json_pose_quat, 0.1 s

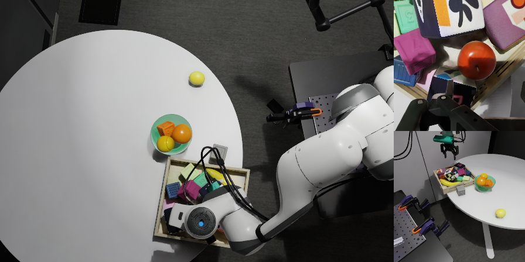R 621 230 160, 0 0 -100, -39 92 0, 82. Camera 629 231 1488, -3 -22 -97, -99 13 0
{"arm": {"position": [0.621, 0.230, 0.160], "rotation": [0.001, 0.198, -0.980, 0.000], "gripper": 0.082}}

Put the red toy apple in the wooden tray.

{"done": true}
